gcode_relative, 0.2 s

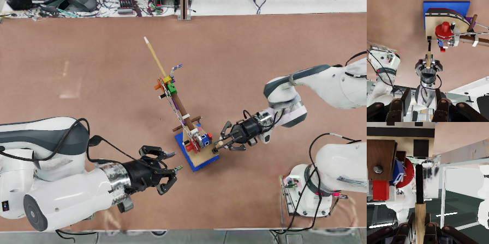R 116 -116 217, -44 90 -3, -89 -45 -6, 15. L 23 46 413, 35 -67 -65, 88 47 -1, 37. Camera -85 18 1042, 34 0 -94, -1 -100 -1

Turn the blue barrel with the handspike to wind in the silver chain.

T1 G91 G1 X0.1 Y-0.3 Z-2.5 A-0.2 B0.5 C-0.1 S0.0
T2 G91 G1 X0.0 Y0.0 Z0.0 A0.0 B0.0 C0.0 S36.4
